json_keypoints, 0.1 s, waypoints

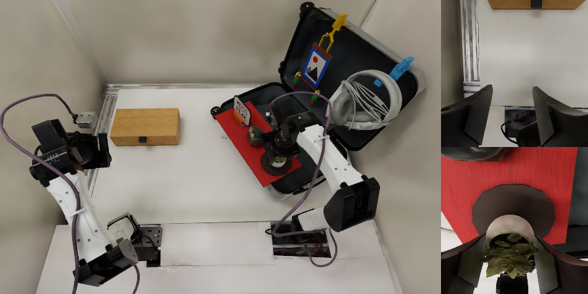R 238 -226 171, 23 7 -97, 29 -96 0, 60. L 191 369 278, 67 3 -74, 4 -100 -1, 54. Camera -180 5 950, 52 -2 -86, -2 -100 2
{"right": {"points": [210.1, -234.4, 287.4, 226.3, -188.1, 170.9, 249.3, -264.3, 171.0]}, "left": {"points": [111.0, 365.6, 366.9, 192.8, 332.3, 277.5, 190.1, 406.5, 278.3]}}

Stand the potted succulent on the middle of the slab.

{"right": {"points": [209.8, -234.5, 285.6, 232.6, -206.5, 169.5, 244.6, -244.0, 169.5]}, "left": {"points": [111.6, 365.9, 367.2, 193.1, 331.6, 277.8, 190.5, 406.6, 278.2]}}
